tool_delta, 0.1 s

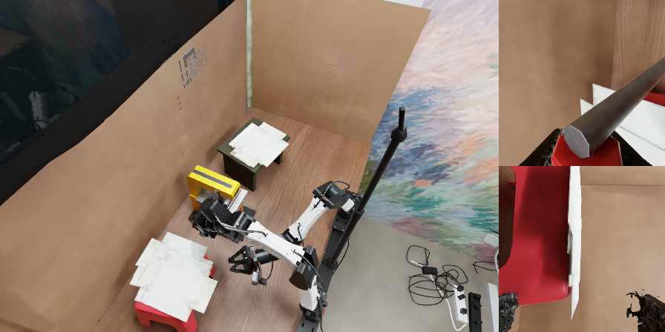R -63 1149 419, -96 3 -27, -3 -100 -1, 83. L -197 1032 534, -68 64 36, 57 77 -28, 29. Camera 1367, 0 79 61, 100 0 0

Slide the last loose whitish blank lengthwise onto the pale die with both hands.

R473510473499499501501 L500500500500500500499
